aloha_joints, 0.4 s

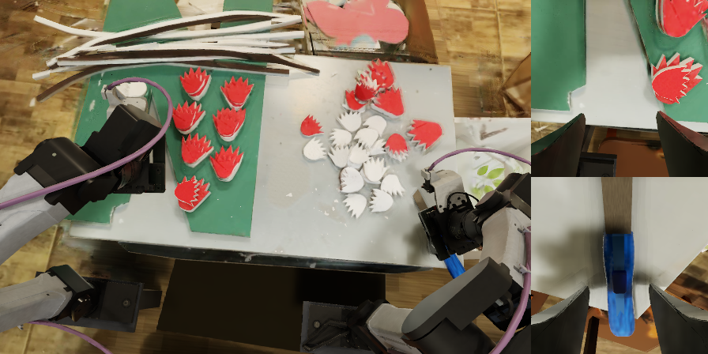R joints -39 91 51 -47 -9 -68, 190 -444 18, 14 9 -99, 48 -88 -1, 56. L joints -33 74 63 -59 -18 -35, 232 169 142, 44 8 -89, 9 -99 -5, 67. Camera 51 -84 840, 28 3 -96, 11 -99 0
[-0.577, 1.292, 1.106, -1.035, -0.311, -0.605, 0.77, -0.689, 1.590, 0.889, -0.819, -0.158, -1.184, 0.65]

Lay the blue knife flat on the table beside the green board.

[-0.572, 1.290, 1.112, -1.039, -0.299, -0.599, 0.78, -0.689, 1.590, 0.889, -0.819, -0.158, -1.184, 0.58]
